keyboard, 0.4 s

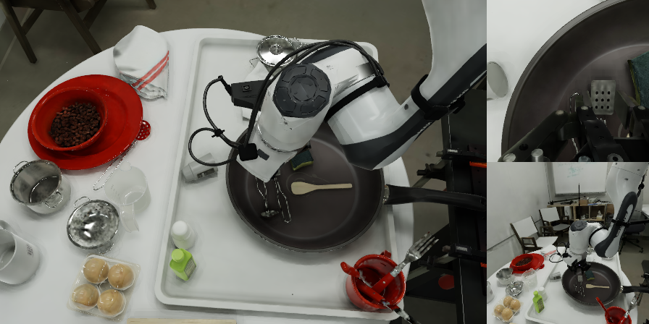R 52 728 382, -6 97 24, 99 3 15, 30. Camera 785, -1 89 45, 100 1 0

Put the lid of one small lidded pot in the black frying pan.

> d2 r23 w46 k2 q1
